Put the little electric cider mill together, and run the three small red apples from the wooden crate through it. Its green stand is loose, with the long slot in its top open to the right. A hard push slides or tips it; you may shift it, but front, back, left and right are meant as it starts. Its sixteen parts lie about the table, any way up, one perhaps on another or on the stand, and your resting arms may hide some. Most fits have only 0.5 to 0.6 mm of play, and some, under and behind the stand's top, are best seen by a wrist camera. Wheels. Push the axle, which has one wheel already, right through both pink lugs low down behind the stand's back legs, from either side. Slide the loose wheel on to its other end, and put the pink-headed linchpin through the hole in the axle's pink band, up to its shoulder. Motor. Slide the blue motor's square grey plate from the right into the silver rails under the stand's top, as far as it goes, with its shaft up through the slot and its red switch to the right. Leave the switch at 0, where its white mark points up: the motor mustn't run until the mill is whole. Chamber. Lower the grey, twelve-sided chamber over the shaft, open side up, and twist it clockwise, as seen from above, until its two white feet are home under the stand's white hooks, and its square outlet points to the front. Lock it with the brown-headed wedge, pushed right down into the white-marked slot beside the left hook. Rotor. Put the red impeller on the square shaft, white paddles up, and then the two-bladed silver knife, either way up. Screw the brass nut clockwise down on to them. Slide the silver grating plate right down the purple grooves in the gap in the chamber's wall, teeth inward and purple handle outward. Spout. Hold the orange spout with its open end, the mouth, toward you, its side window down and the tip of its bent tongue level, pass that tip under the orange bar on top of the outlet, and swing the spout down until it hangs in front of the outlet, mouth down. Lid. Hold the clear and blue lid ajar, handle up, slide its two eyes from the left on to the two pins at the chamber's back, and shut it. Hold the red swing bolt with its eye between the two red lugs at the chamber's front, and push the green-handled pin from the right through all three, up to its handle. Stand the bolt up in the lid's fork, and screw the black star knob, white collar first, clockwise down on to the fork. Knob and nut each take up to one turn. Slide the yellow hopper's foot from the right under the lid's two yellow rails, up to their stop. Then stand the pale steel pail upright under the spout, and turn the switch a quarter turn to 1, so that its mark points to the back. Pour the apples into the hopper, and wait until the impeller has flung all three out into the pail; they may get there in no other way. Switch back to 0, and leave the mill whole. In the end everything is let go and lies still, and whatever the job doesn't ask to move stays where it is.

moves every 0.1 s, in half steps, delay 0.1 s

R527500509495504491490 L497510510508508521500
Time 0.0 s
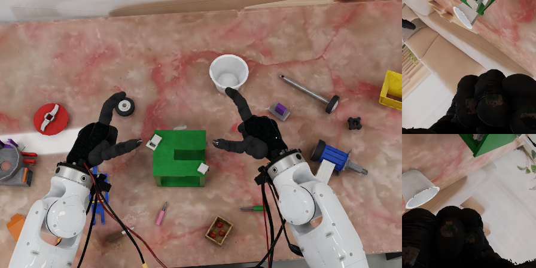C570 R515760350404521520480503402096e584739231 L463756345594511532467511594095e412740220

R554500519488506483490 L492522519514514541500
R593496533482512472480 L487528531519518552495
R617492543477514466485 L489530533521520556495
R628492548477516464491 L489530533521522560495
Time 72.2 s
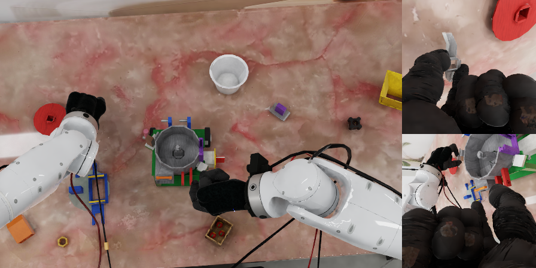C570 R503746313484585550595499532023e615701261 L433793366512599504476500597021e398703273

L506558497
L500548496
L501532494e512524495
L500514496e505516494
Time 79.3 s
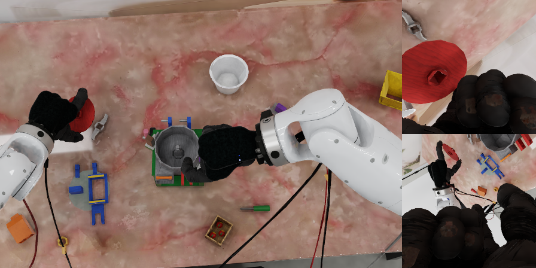C570 R501714317473596502596526513035e609698272 L425769360522594526507472596080e379693254

R504448543445520513500 L615438452522494454490
R500466538442518515500 L615438452520494454490e500536474
R499482538440518515500 L615438450520496454490e508544481
R499492536440520515500e492474517 L615438450521496452490
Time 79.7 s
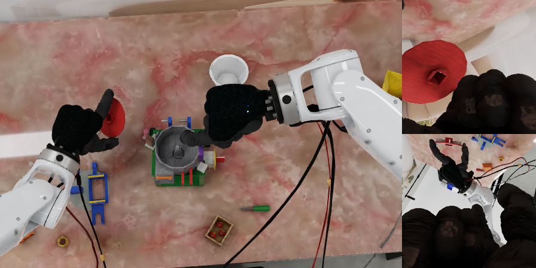C570 R501703324461586466592537487036e608690278 L447755351549576542492456589080e378698249

R497500534440520515500e493480513 L617440451521496452490
R501506534441518513500 L619438453523494452490
R501510534439518512500 L611444456520494456490
R497514532438518514500 L602450457518496459490
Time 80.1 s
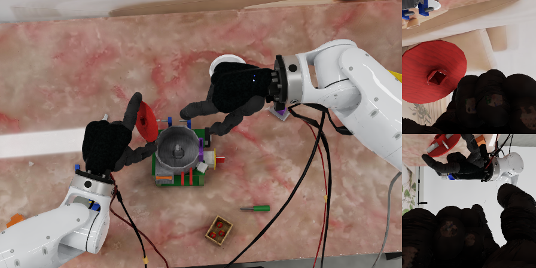C570 R501701330446558440584536459036e607688280 L469742343568549555472447580080e384709249

R497524530438518514500 L573464471511498471490
R495530528438518514500 L552476479506498478490e537552491
R496546526436516514500 L523488490503498488490e521532488
R496554524438516514500e488548495 L508500497
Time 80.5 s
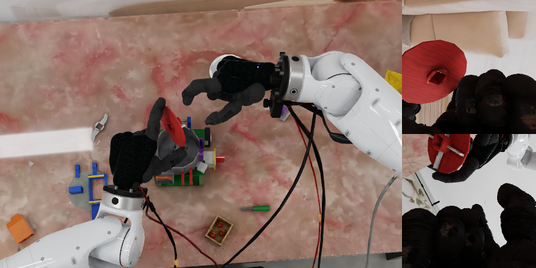C570 R500704336432521430573522435036e605690281 L483734337574531560461448576080e391720249

R496578524436516514500e485560493
R496590522436516516500
R494606522438516514500
R494608520440516515500
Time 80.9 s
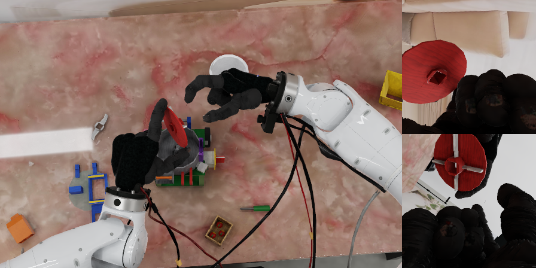C570 R500717342424482438563498423036e602700281 L483734337574530560460448575080e392721248

R493588511455512510500
R493566505467506507500
R496532502484502505500e489528493 Le503508490
R498516500e495518491 Le503508490
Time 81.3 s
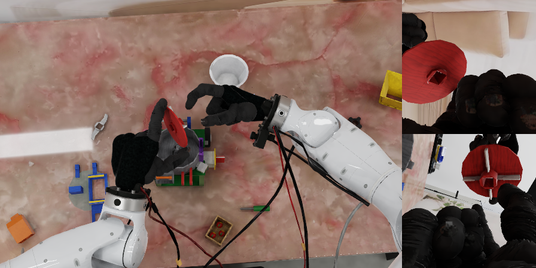C570 R499731344422461452558480421036e598707280 L483734337574530560460448575080e392721248

R498500500
hold
hold
hold
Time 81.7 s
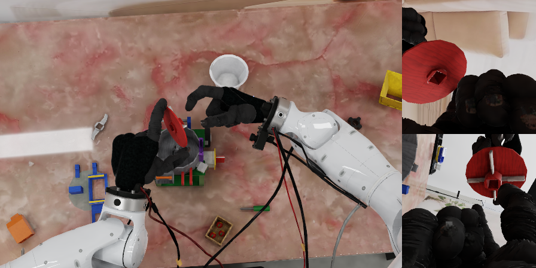C570 R499732344422460452558479421036e598709279 L483734337574529560460448575080e393722247

R475498484
R453494468502502500500
R453492466
R468498473
R487498489500500498493
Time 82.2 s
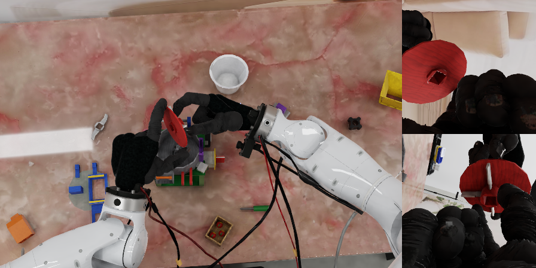C570 R492731340421460453558480421036e598710279 L483734337574530560460448575080e393722247

R494494495498500500493
R500492500500500500494
R500492500
R500494502500500500484
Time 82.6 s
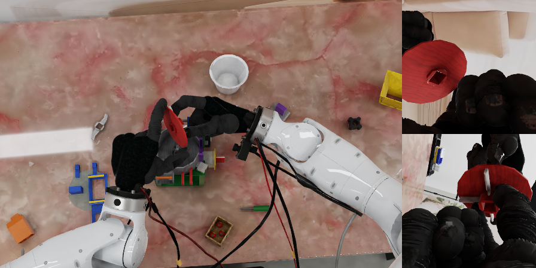C570 R490731339421460453558479421029e598710278 L483734337574530560460448575080e393722247

R500496502500500500485
R502498500500500500494
R502498500502500500494
R500498500502500500494
